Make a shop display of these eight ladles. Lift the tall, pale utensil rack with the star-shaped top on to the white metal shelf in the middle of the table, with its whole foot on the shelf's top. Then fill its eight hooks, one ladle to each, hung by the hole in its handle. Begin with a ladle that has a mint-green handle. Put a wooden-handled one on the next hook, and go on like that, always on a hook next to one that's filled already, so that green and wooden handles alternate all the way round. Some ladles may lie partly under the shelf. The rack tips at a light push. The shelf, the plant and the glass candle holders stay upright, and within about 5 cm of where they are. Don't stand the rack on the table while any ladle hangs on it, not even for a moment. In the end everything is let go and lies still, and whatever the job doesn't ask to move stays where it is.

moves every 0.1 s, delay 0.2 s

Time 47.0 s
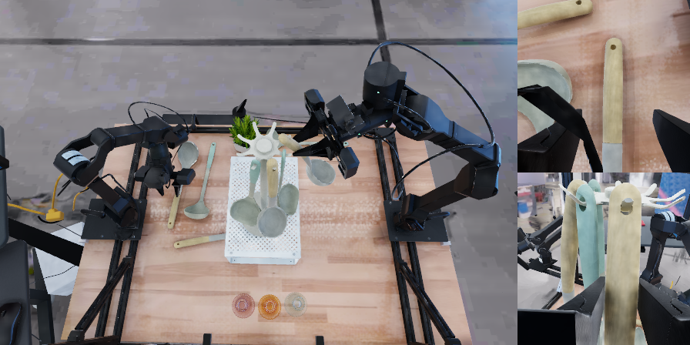C565 R512636326408518465464500593021 L422743342504584445402513513049

R500501500500500500510
hold
hold
hold
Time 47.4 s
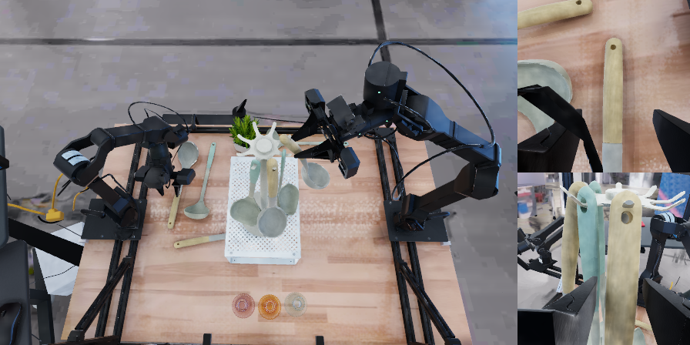C565 R512636326408517465464500593031 L422743342504584445402513513049

R508498505
R515496510499501499500
R524502522494509495500
R530507530489517490500
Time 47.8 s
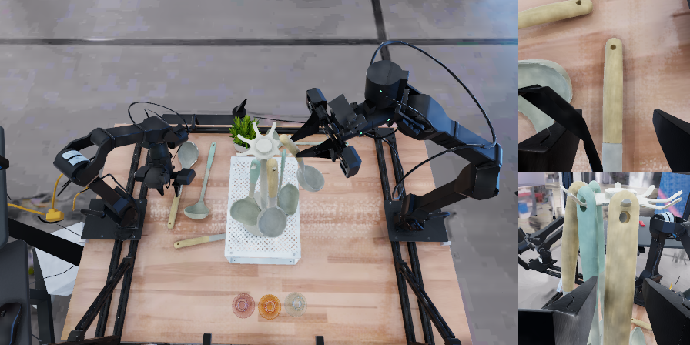C565 R514636327408518465464500593031 L422743342504584445402513513049

R526523541481528485500
R519535548475536482500
R516545550472541481500
R517546548473541482500
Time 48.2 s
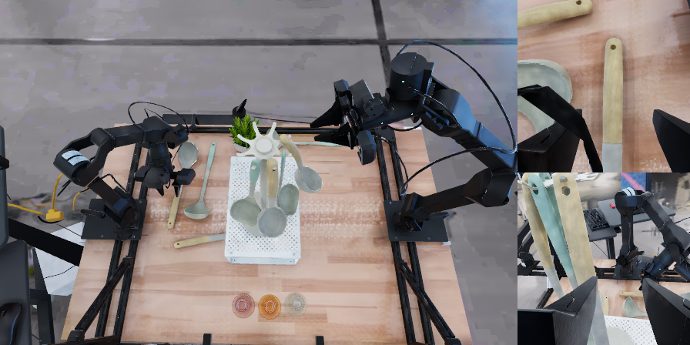C565 R525641340405527487493521598031 L422743342504584445402513513049

R518548544474541484505
R518551543474541485505
R518554541476541486506
R518555540477542486500
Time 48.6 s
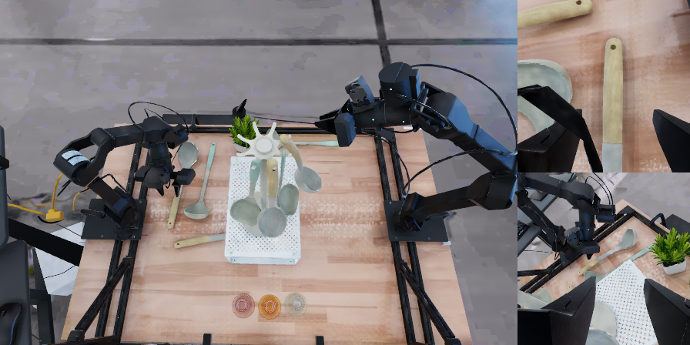C565 R532659358418552525552548570034 L422743342504584445402513513049

R518555536479543487506
R519556535481543488500
R519557532483543488506
R520558530484544488500
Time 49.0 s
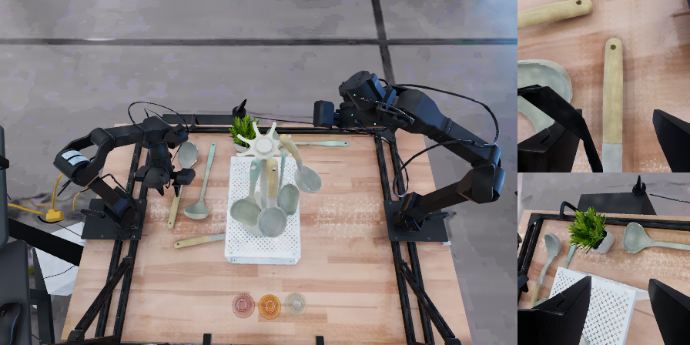C565 R540681373452576544587548512041 L422743342504584445402513513049

R520558527486543488506
R521558526487543489500
R521559524488543489500
R522559522490543489500
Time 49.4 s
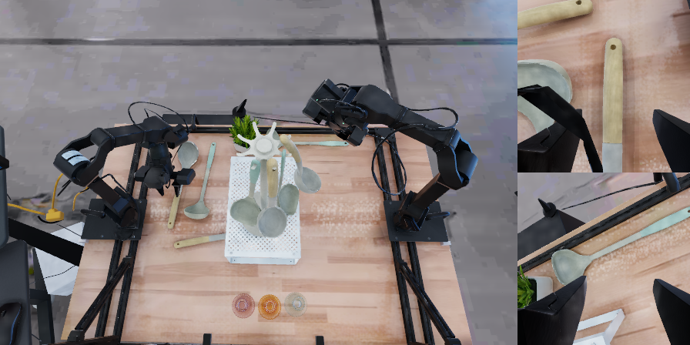C565 R548705384494590542582529450047 L422743342504584445402513513049

R522559520491543489500
R523559518492542489500
R520550514494536490500
R517543511495530492500
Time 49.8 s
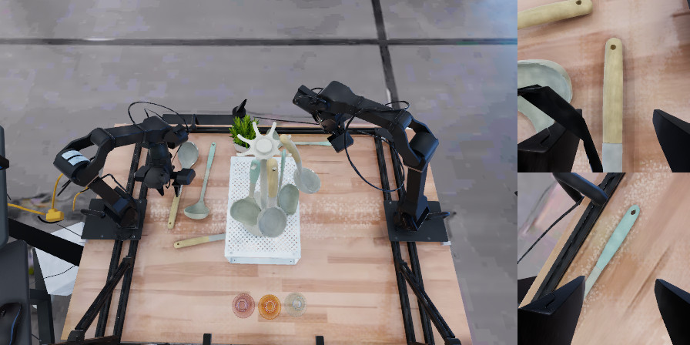C565 R557728393529593522541509409049 L422743342504584445402513513049

R512529508497521494500
R509522505498515496500
R504513503499509498500
R502508501499505499500
